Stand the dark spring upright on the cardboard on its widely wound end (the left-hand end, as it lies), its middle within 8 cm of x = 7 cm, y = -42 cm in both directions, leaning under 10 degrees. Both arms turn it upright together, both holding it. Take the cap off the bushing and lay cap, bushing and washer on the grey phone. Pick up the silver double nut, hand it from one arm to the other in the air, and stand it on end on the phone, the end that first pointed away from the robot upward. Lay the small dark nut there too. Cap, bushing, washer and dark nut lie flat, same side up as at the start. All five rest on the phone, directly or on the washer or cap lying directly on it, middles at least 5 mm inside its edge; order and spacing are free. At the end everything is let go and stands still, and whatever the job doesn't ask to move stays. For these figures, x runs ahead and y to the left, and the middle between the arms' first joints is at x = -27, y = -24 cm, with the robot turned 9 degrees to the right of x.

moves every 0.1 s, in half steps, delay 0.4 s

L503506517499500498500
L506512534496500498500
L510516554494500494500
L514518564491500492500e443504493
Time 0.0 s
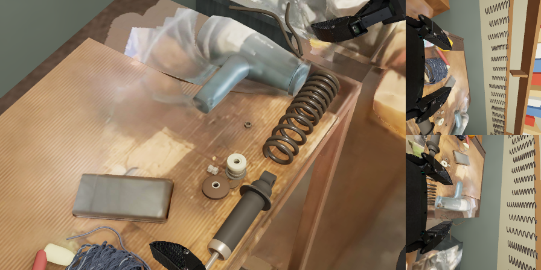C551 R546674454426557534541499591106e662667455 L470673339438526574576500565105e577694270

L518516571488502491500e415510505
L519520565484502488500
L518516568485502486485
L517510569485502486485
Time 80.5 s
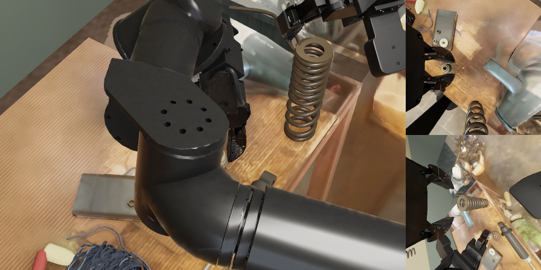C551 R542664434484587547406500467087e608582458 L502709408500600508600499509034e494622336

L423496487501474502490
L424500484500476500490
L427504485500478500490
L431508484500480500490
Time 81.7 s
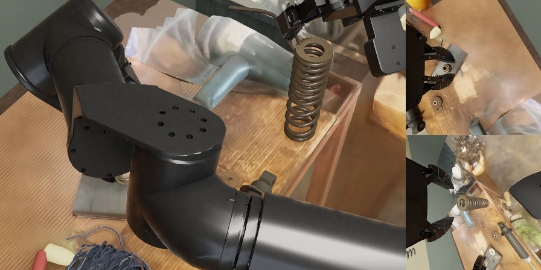C551 R542664434484587547406500467087e608582458 L467712401497600508589499545034e493622333

L497512499
L500512500
L500512500
L500514500
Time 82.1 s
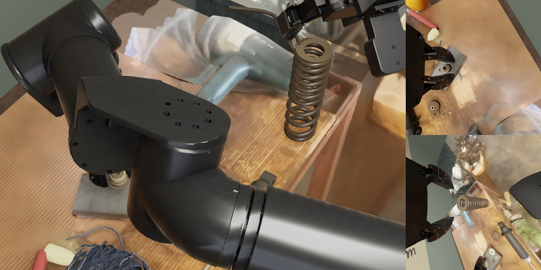C551 R542664434484587547406500467087e608582458 L464713400496600508589500545034e493621334

L500514500e503496505
L500514500e503496505
L499510498
L498504501500498500514
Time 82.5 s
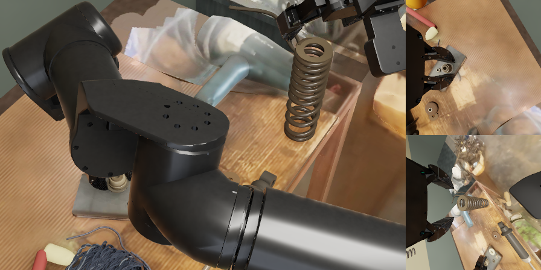C551 R542664434484587547406500467087e608582458 L464715400496600508589500545034e493622335

L500502500500498500511
L499502498500500500508
hold
hold
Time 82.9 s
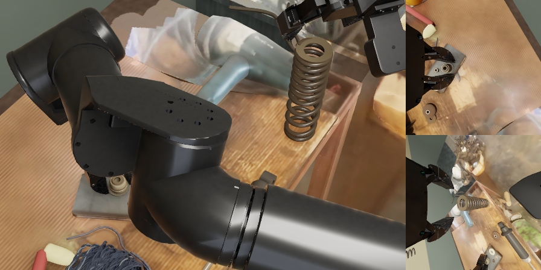C551 R542664434484587547406500467087e608582458 L464717400496600508589500546036e493622335

hold
hold
hold
hold
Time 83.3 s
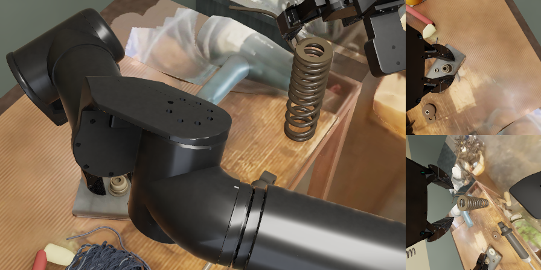C551 R542664434484587547406500467087e608582458 L464718400496600508589500546044e493622335

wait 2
L501486502
L500472500
L498442501
L497424502
L493414504
L495416503
L498434504
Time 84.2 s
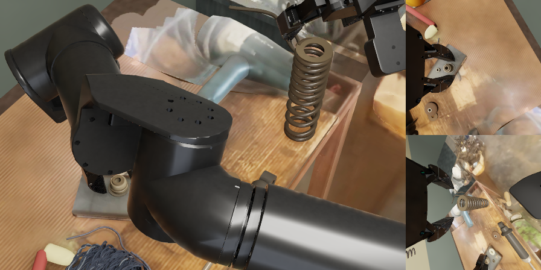C551 R542664434484587547406500467087e608582458 L465713400497600507589499545044e494620335

L498452504
L498476501
L497488502e506484503
Le505488504
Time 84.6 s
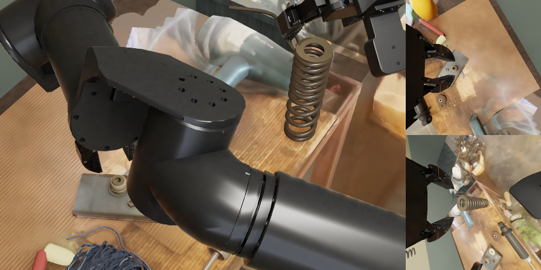C551 R542664434484587547406500467087e608582458 L465698400496600508589499546044e495613335

L497496499
hold
hold
hold
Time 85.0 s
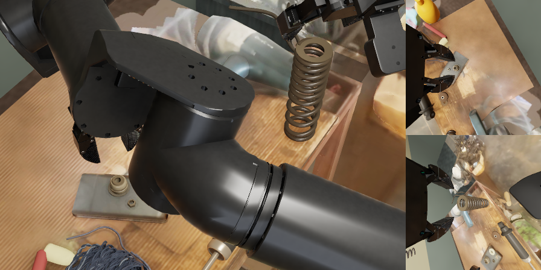C551 R542664434484587547406500467087e608582458 L464695400496600508589500546044e496610335

hold
hold
hold
hold
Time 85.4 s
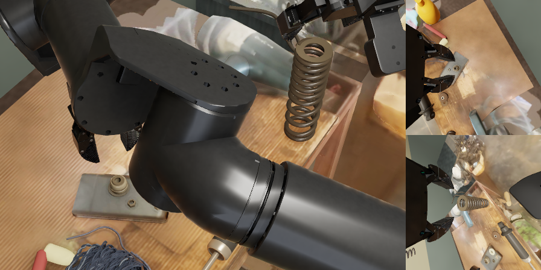C551 R542664434484587547406500467087e608582458 L464695400496600508589500546044e496610336

hold
hold
hold
hold
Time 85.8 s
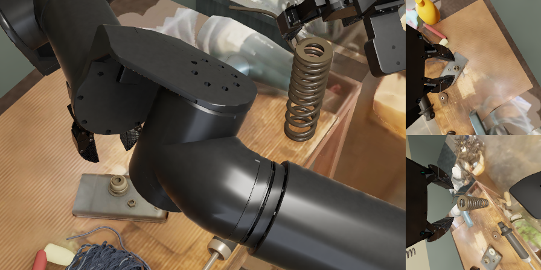C551 R542664434484587547406500467087e608582458 L464695400496600508589500546044e496610336

hold
hold
hold
hold
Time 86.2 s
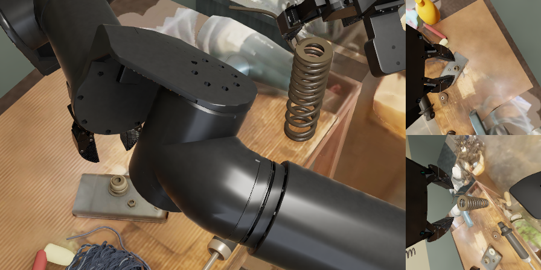C551 R542664434484587547406500467087e608582458 L464695400496600508589500546044e496610336

hold
hold
hold
hold
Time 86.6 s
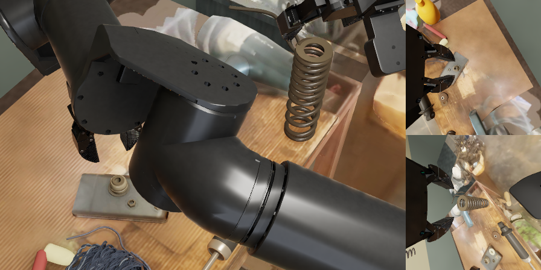C551 R542664434484587547406500467087e608582458 L464695400496600508589500546044e496610336

done
